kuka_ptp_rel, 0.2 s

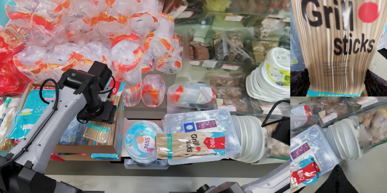R joints -59 79 92 -82 -21 -29, 198 -436 1013, 49 -10 -87, -41 -90 -12, 0. L joints -20 91 88 -85 2 -12, 263 130 923, 2 -3 -100, -15 -99 3, 71. Camera -8 -20 1587, 48 -1 -88, 1 -100 1

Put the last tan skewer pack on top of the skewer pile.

L: PTP_REL {A1 -5.94, A2 2.04, A3 1.78, A4 -0.08, A5 0.01, A6 2.35}
L: GRIP(61.0)
